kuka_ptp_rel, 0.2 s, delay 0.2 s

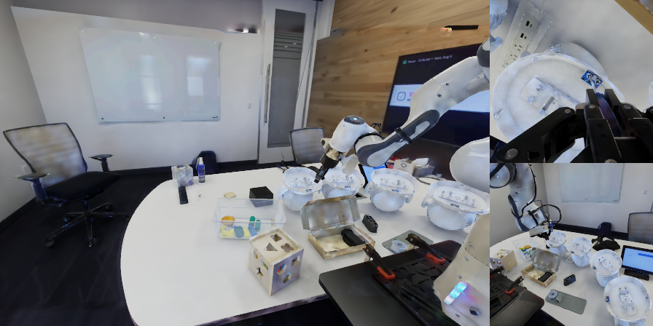R joints -64 41 60 -130 -90 154 28, 588 17 250, 41 1 -91, -53 82 -23, 14. Camera -150 634 655, 89 -29 -35, -29 -96 3

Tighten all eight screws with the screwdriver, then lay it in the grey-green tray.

PTP_REL {A1 0.08, A2 -0.05, A3 -0.16, A4 0.01, A5 -0.25, A6 0.19, A7 22.63}
GRIP(0.0)
